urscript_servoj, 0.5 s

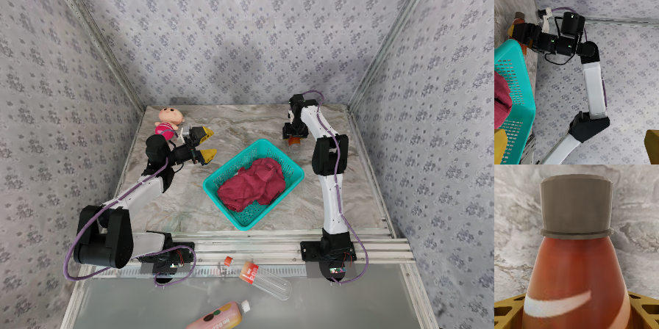R joints 9 145 132 -68 1 6, 519 -228 27, 15 0 -99, 3 -100 0, 54. L joints -9 76 37 35 56 -90, 333 121 248, 46 -89 -5, 7 -2 100, 93. Camera -113 -3 855, 50 0 -86, 0 -100 -1
servoj([0.1518, 2.5263, 2.3002, -1.1886, 0.0176, 0.1080]) # right
rq_move(107) # right
servoj([-0.1513, 1.3186, 0.6375, 0.6150, 0.9776, -1.5676]) # left
rq_move(1) # left

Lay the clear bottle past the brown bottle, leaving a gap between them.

servoj([0.1495, 2.5091, 2.2692, -1.1642, 0.0101, 0.1072]) # right
rq_move(62) # right
rq_move(0) # left
